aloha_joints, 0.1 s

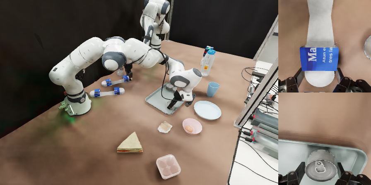R joints 25 54 12 -72 1 109 31, 533 -117 26, -34 -1 -94, 3 -100 0, 69. L joints -56 29 -28 -127 27 150 17, 39 -13 18, -1 0 -100, -85 53 1, 71. Camera 807 -897 801, -46 62 -64, 81 59 0
[-0.979, 0.499, -0.493, -2.222, 0.468, 2.610, 0.294, 0.81, 0.440, 0.939, 0.207, -1.254, 0.013, 1.904, 0.536, 0.79]

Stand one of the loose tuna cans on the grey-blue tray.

[-0.979, 0.499, -0.493, -2.222, 0.469, 2.611, 0.294, 0.35, 0.439, 0.939, 0.207, -1.254, 0.014, 1.904, 0.536, 0.90]
